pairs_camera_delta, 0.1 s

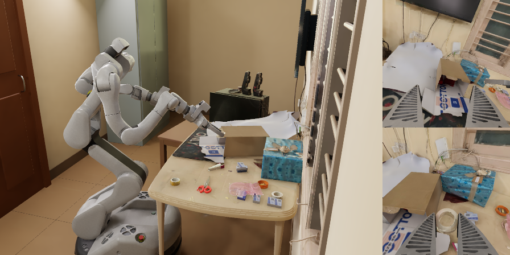R 165 30 1951, 78 51 36, 20 33 -92, 50. L -28 -110 2191, 94 34 0, -1 4 -100, 119. Camera 894, 0 -94 -34

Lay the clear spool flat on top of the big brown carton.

R: position x=+41 y=-30 z=+52 rotation rx=+0.0 ry=-3.7 rz=-1.4 grip=-5 | L: grip=-1
